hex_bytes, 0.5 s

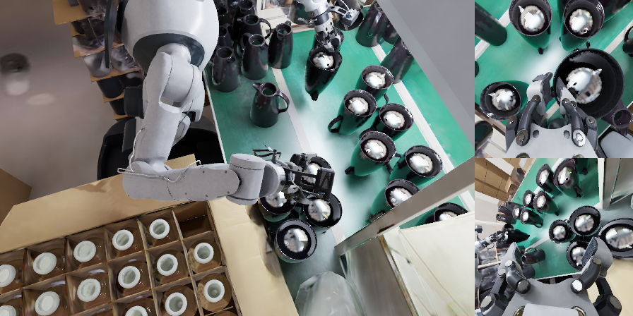R 205 757 323, 77 58 27, -15 57 -81, 121. L 375 866 914, 51 76 -40, -55 -7 -83, 6. Camera 1147, 0 89 45, 100 0 0

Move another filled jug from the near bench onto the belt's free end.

8008008008008008000006635C895E82B7F479BFFF
